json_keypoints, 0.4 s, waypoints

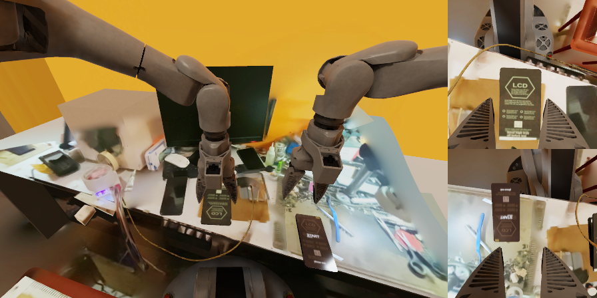R 247 -203 100, 4 -1 -100, 17 99 0, 79. L 277 42 52, 3 0 -100, 3 100 0, 102. Base. Camera -120 23 508, 84 0 -55, 0 -100 0
{"right": {"points": [241.9, -202.5, 219.8, 238.4, -252.1, 99.9, 255.4, -154.4, 100.0]}, "left": {"points": [273.0, 42.4, 172.2, 278.8, 103.2, 52.1, 275.2, -19.2, 52.4]}, "base": [0.0, 0.0, 0.000]}

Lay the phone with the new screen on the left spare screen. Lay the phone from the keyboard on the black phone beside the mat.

{"right": {"points": [194.7, -222.3, 198.0, 187.2, -273.9, 78.1, 205.6, -171.5, 78.0]}, "left": {"points": [371.0, 53.4, 197.8, 360.4, 110.4, 79.4, 405.0, 10.6, 77.8]}, "base": [-0.2, 0.1, 0.000]}
